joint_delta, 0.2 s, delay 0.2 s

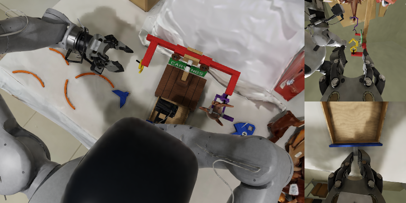R joints 21 -95 -40 -109 108 47 -29, 271 33 29, 24 4 -97, 15 -99 0, 12. L joints -25 -25 62 -88 -133 39 -71, 383 230 239, 16 -99 -2, 99 16 -3, 48. Camera 122 -30 1221, 19 12 -97, 54 -84 0

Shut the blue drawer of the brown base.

R502503496535458507553488 L500500500500500500500501
